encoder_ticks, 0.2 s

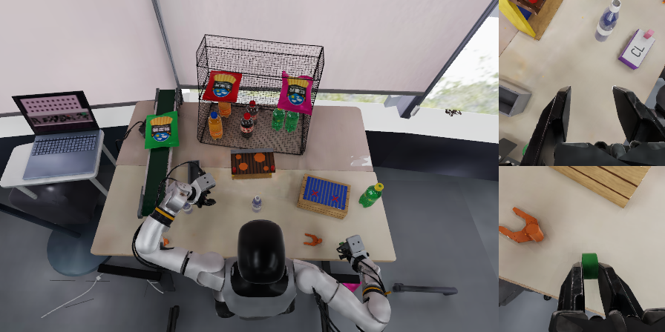R joints 63 -65 -25 -8 51 -5 31, 138 -341 45, 66 18 -73, 31 -95 4, 13. L joints -73 90 -47 -13 -62 58 -55, 280 162 188, 25 -53 -81, -86 -50 6, 41. Camera -146 44 1126, 51 -2 -86, -1 -100 2
2768,1311,1758,1951,2633,1988,2399,13,1220,3075,1516,1898,1345,2712,1425,41

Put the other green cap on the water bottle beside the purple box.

2750,1342,1769,1942,2574,1908,2408,0,1173,2989,1513,1874,1346,2761,1426,41
